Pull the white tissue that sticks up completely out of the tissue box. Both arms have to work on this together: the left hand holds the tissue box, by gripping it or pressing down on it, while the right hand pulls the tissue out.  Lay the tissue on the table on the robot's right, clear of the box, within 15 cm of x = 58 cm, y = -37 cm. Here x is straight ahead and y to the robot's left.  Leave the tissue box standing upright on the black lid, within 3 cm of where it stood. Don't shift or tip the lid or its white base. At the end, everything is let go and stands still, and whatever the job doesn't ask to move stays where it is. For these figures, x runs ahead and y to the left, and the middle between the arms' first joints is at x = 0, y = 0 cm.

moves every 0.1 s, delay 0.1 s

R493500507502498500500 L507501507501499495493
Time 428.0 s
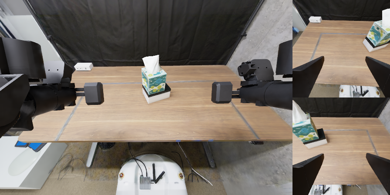C547 R572568322498562578600500502087 L445565319496561579600500505086

R486500513504495500500 L514502514502498489493
R475500523508491501500 L525504525502496480487
R469500529510489501500 L532505531502495475489
R463500535512487502500 L536504535501495472483
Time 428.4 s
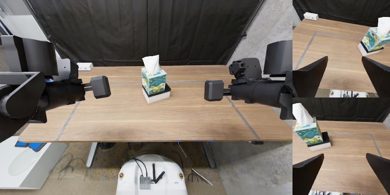C547 R564568330489555583599501512087 L453567328505559581597477510062

R461499537513486502500 L538504537500496471492
R460500538513486503494 L538505537498496470480
R459500538513486503494 L538505536497496469494
R459500537512486504500 L537505536496497470480
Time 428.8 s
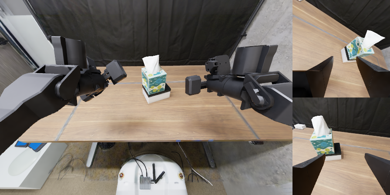C547 R548568346471539588595501531079 L468570343523555581579441517032

R460499537512486505500 L536505536494498470495
R460498537512486506500 L536505536492498471479
R460499537512485506500 L537503535491498471495
R465499533510487506500 L534503532490499474486
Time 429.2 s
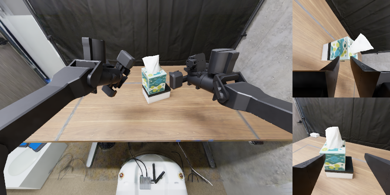C547 R531569361451522585587501549080 L483573357540550577549417528006

R469499528508489505500 L530503529490499476500
R478499520506493504495 L522503520493499483489
R485499513504495503495 L515502514495500489500
R493499506502497501500 L506500507498500495500
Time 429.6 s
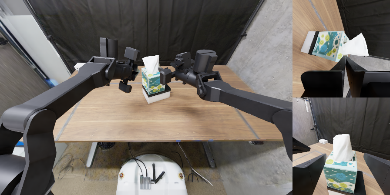C547 R521569370441511580580502560074 L493574366552546572526411538000

R498499502 L502499502
hold
hold
hold
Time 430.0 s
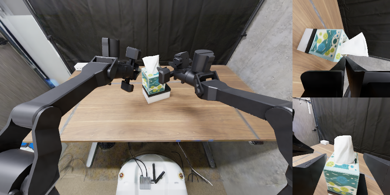C547 R521569370440511579580502560075 L493574366552546572525411538000

R498500504 L504501506497498495500
R495500508500500501500 L509505513494496489500
R490500512501499501500 L514507518491495485500
R488500514 L515507519491494484500
R488500516501498501505 L516506519491494484500
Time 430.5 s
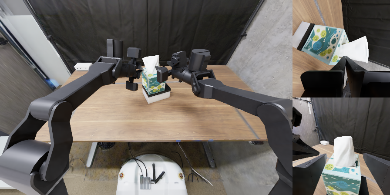C547 R517569375439509579579501561075 L498577373555543571504413549000

R487500515501498501505 L516507519491494484500
R488501515501498501505 L511509514493496488500
R488501516 L507511509496498492500
R488500515 L503512504498499497500
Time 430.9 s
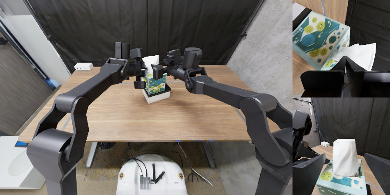C547 R513570382437508577578502563080 L503581378557541571489418556000

R489501514500499500500 L501514501
R492500510 L500513500
R494500507501499501500 L500513500
R497499503 L500508500
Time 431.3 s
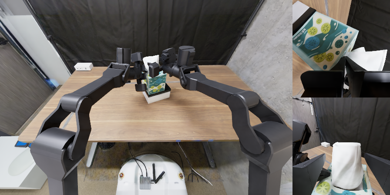C547 R510570385436508577577502564080 L503585378557540571488418556000

L500505500
L500504500
L500504500
L500504500
L500503500
L500503500
L500502500
L500502500
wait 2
R501500501500500500460
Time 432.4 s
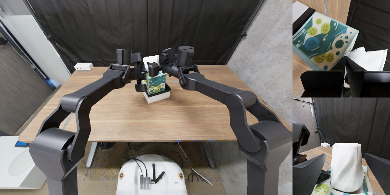C547 R509570386436507577577502564080 L503585378557540572488418555000

R500501501500500500460
R500501500500500500460
R500500500500500500460
R500501500499500500460
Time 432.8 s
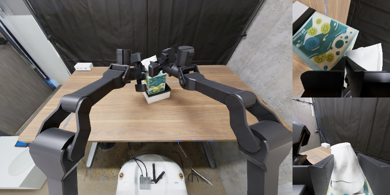C547 R509570386436507577577502564042 L503585378557540572488418555000

R500500500500500500460
R500501500500500500460
R501489499501500501490
R502474499503500502490
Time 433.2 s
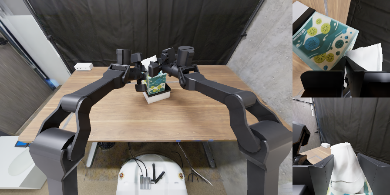C547 R509569386436506577577502564042 L503585378557540572488418555000

R504461499505501504490
R505453498506501505490
R505451497506501505490
R505452497506501504490
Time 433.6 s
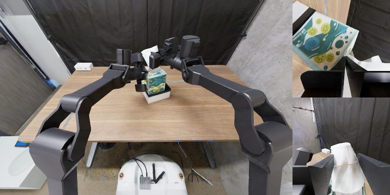C547 R511551385436496577577502564042 L503585378557540572488418555000

R505452497506501504490
R505452497506501505490
R505457498506501504490
R504466499505501503490
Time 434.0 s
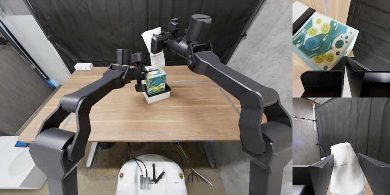C547 R512534385438487577578501563042 L503585378557540572488418555000

R502481499502500502490
R501495500
hold
hold
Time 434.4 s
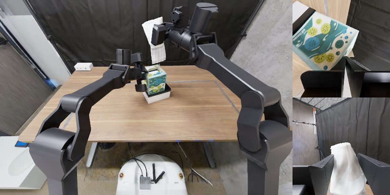C547 R513530385438485577578501562042 L503585378557540572488418555000

hold
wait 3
R510500498497503500490 L500495500
R522502496493505500490 L500489500
R536504493488508500490 L500481500
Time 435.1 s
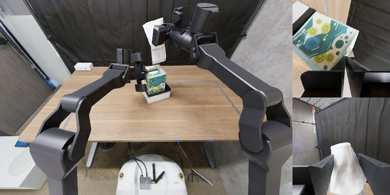C547 R518530384442490581581505559042 L503584378557542571489419557000

R546503492485510501490 L500474500
R550503491484512502490 L492472492501498500500
R549504491485512502490 L484476484501497500500
R548505491485512503490 L478484478501496500500
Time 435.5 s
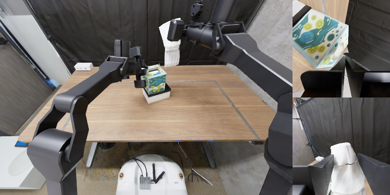C547 R536531381454505589588516545042 L500576376556542572488419557000

R547505490485512503490 L476488476501495499500
R543513490484513504490 L475492475501494499500
R540520490485513504490 L475491475501494500500
R532537489484511505490 L478492478501495500500
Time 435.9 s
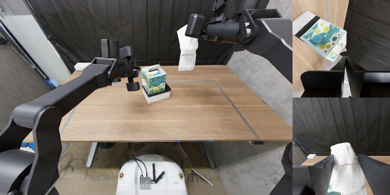C547 R555538376471525592593529521042 L489572365550542576483419555000

R526547488484510506490 L481492481501496500500
R522554489485510506490 L489494489
R521555489485511506490 L496496497
R521554488485511506490 L500496500
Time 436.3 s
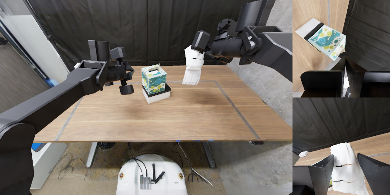C547 R563556371480540589592538504042 L485571361547541578482418555000

R521554488486511506490 L500496500
R521554488486512506490 L500497500
R521555488486513506490 L501497500
R525552492487513506490 L500498500
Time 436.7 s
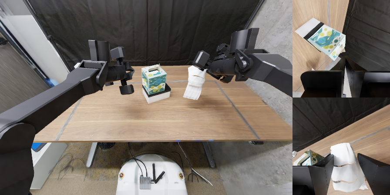C547 R571578365490557582587544480042 L485571361548541578482418555000

R529551496487513506490 L499498500
R535544506490514505490
R539538512492514505490
R541533517493514504490
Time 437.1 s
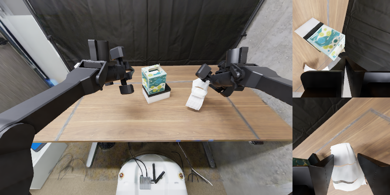C547 R585596366500568573578546457042 L485571361547541578482418554000

R542531519493513504490
R542531520494513504490
R543531520494514504490
R543531519494514504490
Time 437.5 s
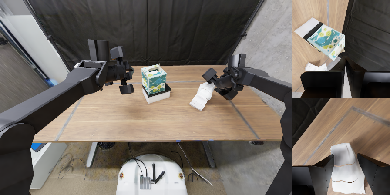C547 R602609374509575566566545440042 L485570361547541578482418554000

R542530519495513504490
R534526516496510503490
R529521513497508502490
R522516510498505501490
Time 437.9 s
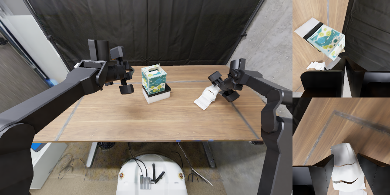C547 R616621380515579559554543428042 L485570361547541578482418554000

R518513509499504501490
R511509504
R504506500
R501507499
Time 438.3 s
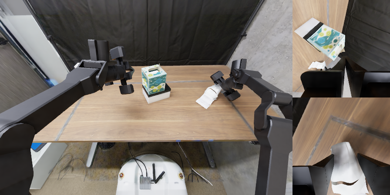C547 R620622383517579559551545426042 L485570361547541578482418554000

R501506499
R501505499
R501506498
R501505498
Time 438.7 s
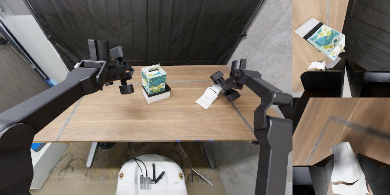C547 R620622383517579559551545426042 L485570361547541578482418554000

R501506498
R501506499
R501505499
R501506498
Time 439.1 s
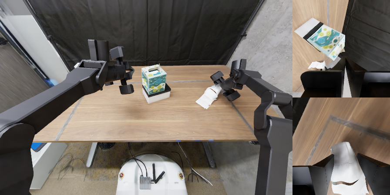C547 R620622383517579559551545426042 L485570361547541578482418554000

R501505498
R501506498
R501505499
R501504499499500500538
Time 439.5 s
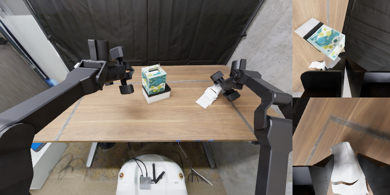C547 R620622383517579559551545426042 L485570361547541578482418554000

R501504498499500500538
R500502497499500500536
R498496498500500500515
R498484494
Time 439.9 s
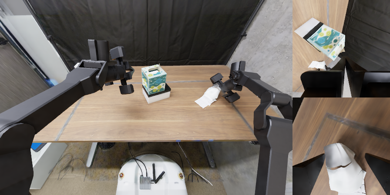C547 R621624381517580557550543425080 L485570361547541578482418554000

R497478491
R495469484
R494462481
R494459479
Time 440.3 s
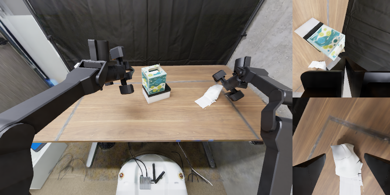C547 R619611375517580558551543425078 L485570361547541578482418554000

R493461480
R495471485
R496479490
R498489495
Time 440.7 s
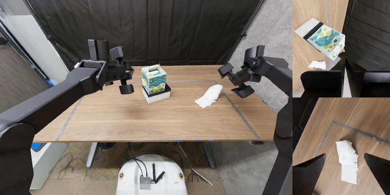C547 R617601369517580558551543425078 L485570361547541578482418554000

R499495498
R500498500
R500498501
R500498501
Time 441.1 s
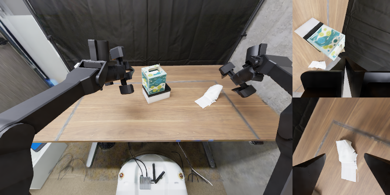C547 R617600369517580558551543425078 L485570361547541578482418554000

R499498501
R499498500
hold
hold
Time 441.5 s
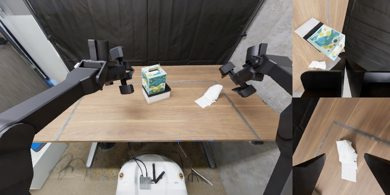C547 R617600369517580558551543425078 L485570361547541578482418554000

hold
hold
hold
hold
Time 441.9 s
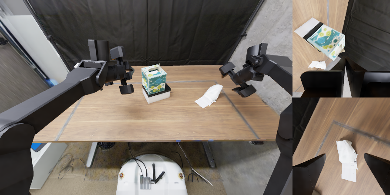C547 R617600369517580558551544425078 L485570361547541578482418554000

hold
hold
hold
hold
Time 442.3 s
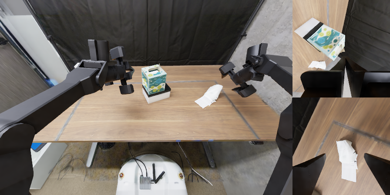C547 R617600369517580558551544425078 L485570361547541578482418554000

hold
hold
hold
hold
